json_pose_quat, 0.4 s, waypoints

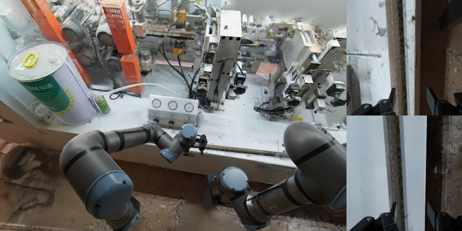R 88 -836 670, 11 -3 -99, -96 24 -12, 52. L 238 -123 657, 18 -4 -98, -95 24 -18, 52. Camera -181 -18 1687, 53 -3 -85, -8 -100 -1
{"right": {"position": [0.088, -0.836, 0.670], "rotation": [0.035, -0.615, 0.786, -0.047], "gripper": 0.052}, "left": {"position": [0.238, -0.123, 0.657], "rotation": [0.056, -0.613, 0.785, -0.071], "gripper": 0.052}}

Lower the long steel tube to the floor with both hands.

{"right": {"position": [0.116, -0.843, 0.672], "rotation": [0.009, -0.616, 0.787, -0.013]}, "left": {"position": [0.264, -0.130, 0.667], "rotation": [0.011, -0.615, 0.788, -0.009]}}
